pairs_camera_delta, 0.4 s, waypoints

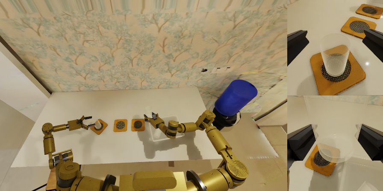R 43 177 1158, -38 -24 90, 91 -26 31, 62. L -506 257 1256, 75 -8 66, 54 65 -54, 87. Camera 1281, -2 -62 -78

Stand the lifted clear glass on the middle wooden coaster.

R: position x=-79 y=+20 z=-91 rotation rx=+14.1 ry=-13.6 rz=-12.5 grip=-10 | L: position x=+0 y=+0 z=+0 rotation rx=+0.1 ry=-0.1 rz=+0.0 grip=+1
